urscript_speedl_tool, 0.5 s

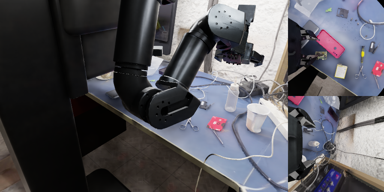R 332 282 718, 41 59 69, 87 -3 -49, 107. L -34 437 843, 11 99 -4, -16 -2 -99, 56. Camera 516, 0 51 86, 100 0 0

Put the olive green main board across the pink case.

speedl(in_tool([0.000, 0.000, 0.000, 0.00, 0.00, 0.00]), a=5) # right
rq_move(0) # right
speedl(in_tool([-0.007, 0.051, 0.030, 0.02, -0.14, 0.10]), a=5) # left
rq_move(120) # left
